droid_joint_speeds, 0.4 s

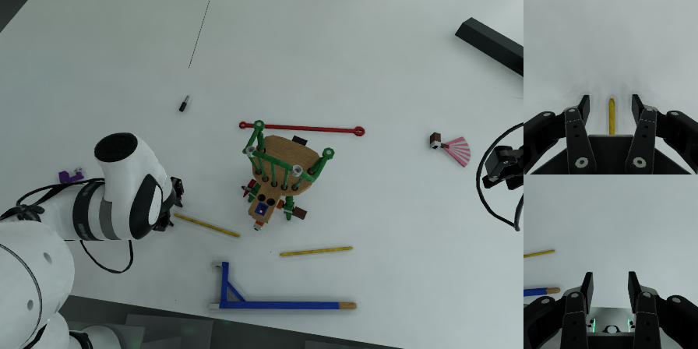R joints 9 -29 -6 -130 -4 103 3, 409 -383 311, 0 0 -100, 5 -100 0, 38. L joints 40 -23 -70 -157 -40 144 -71, 357 273 14, 0 -1 -100, 98 -19 1, 54. Camera 140 8 756, 45 5 -89, 14 -99 1

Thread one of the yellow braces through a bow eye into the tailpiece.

[0.00, 0.00, 0.00, 0.00, 0.00, 0.00, 0.00, 0.56, -0.02, 0.02, 0.02, 0.00, 0.03, 0.02, -0.02, 0.39]
